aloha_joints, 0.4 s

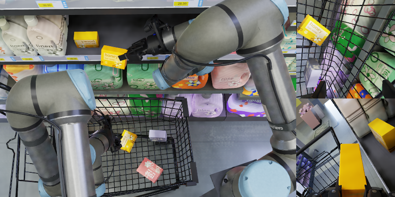R joints -77 -144 -111 25 146 -7, 590 -89 -158, 20 89 -42, 73 -42 -54, 31. L joints -99 -168 -131 62 70 -105, 402 19 -397, 46 -40 -79, 88 11 46, 81. Camera 0 -11 920, 34 -10 -93, -31 -95 -2
[-1.727, -2.934, -2.291, 1.079, 1.216, -1.833, 0.92, -1.350, -2.506, -1.931, 0.431, 2.543, -0.130, 0.35]

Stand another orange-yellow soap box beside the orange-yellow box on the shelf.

[-1.808, -2.982, -2.051, 0.568, 1.347, -2.418, 0.93, -1.392, -2.532, -1.728, 0.178, 2.524, -0.519, 0.01]
